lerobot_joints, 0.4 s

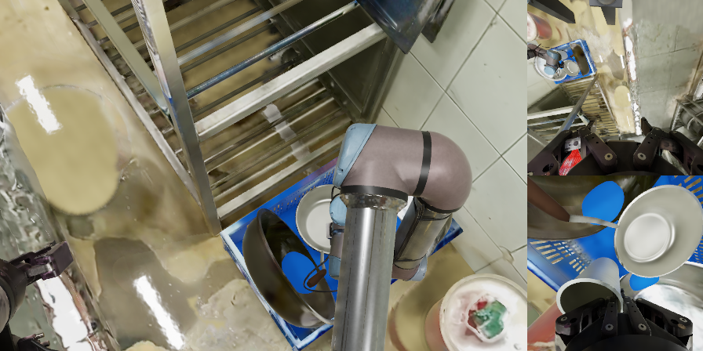R joints 64 -11 114 -195 -112 -279, 411 -380 181, -13 -36 -92, 96 -29 -2, 8. L joints 72 -126 111 -103 -80 -16, 381 284 984, 49 2 -87, -3 100 0, 87. Camera 142 26 1682, 34 -11 -93, -30 -95 0
{"right_j1.pos": 64.5, "right_j2.pos": -10.6, "right_j3.pos": 113.5, "right_j4.pos": -195.1, "right_j5.pos": -111.7, "right_j6.pos": -278.6, "right_grip.pos": 9, "left_j1.pos": 72.3, "left_j2.pos": -125.8, "left_j3.pos": 111.2, "left_j4.pos": -103.2, "left_j5.pos": -80.5, "left_j6.pos": -16.4, "left_grip.pos": 100}

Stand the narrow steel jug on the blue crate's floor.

{"right_j1.pos": 64.1, "right_j2.pos": -9.5, "right_j3.pos": 112.7, "right_j4.pos": -195.4, "right_j5.pos": -111.6, "right_j6.pos": -278.8, "right_grip.pos": 0, "left_j1.pos": 72.3, "left_j2.pos": -125.8, "left_j3.pos": 111.2, "left_j4.pos": -103.2, "left_j5.pos": -80.5, "left_j6.pos": -16.4, "left_grip.pos": 100}
